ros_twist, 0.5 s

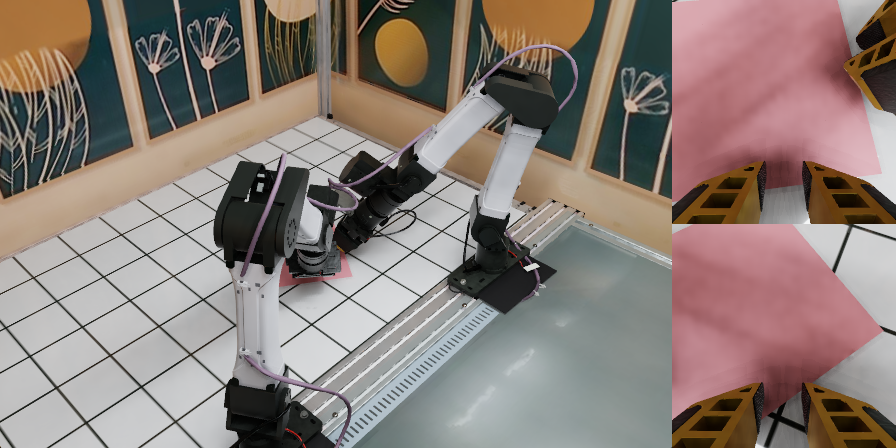R 263 -139 30, 57 21 -79, 38 -93 2, 26. L 236 -31 32, 45 -40 -80, -65 -76 1, 26. Camera -486 635 853, 57 -58 -59, -72 -70 -1

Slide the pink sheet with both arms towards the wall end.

right_twist: {linear: {x: -0.011, y: -0.010, z: -0.067}, angular: {x: -0.08, y: 0.17, z: -0.01}}
right_gripper: {position: 0.025}
left_twist: {linear: {x: -0.009, y: 0.029, z: -0.081}, angular: {x: 0.14, y: 0.17, z: 0.02}}
left_gripper: {position: 0.026}
